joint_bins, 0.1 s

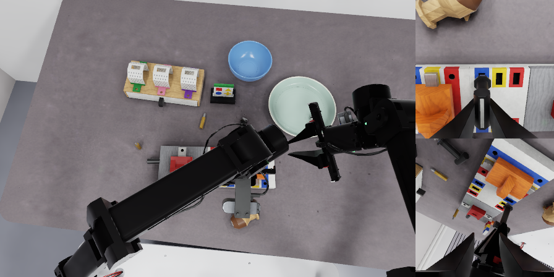R joints 2 103 91 -77 -44 59, 331 -170 169, -3 70 -71, -85 -40 -35, 25. L joints -53 131 125 -85 1 123, 267 -48 97, -1 0 -100, -8 100 0, 13. Camera 144 5 763, 31 3 -95, 9 -100 0

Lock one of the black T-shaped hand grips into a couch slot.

128 128 128 128 128 128 67 128 128 125 131 128 128 0
